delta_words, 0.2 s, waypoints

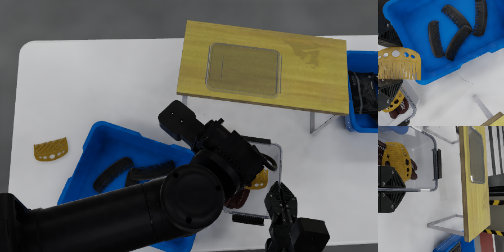R 229 741 111, 8 57 81, 99 5 -13, 4. L 72 688 138, 0 100 0, 69 0 72, 55. Camera 869, 4 94 33, 100 -4 0

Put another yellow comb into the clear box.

R right 0 tipaway 0 close 4 L right 29 down 1 away 3 cw 1 close 13
